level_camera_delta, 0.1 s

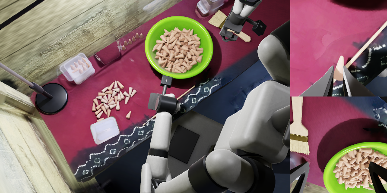R 350 969 541, 1 100 0, -45 1 -89, 89. L 81 1109 276, 7 96 27, 97 -1 -22, 14. Camera 1168, 1 96 26, 100 -1 0

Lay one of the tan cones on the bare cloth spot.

R500500500500500500500 L495499499499498503498
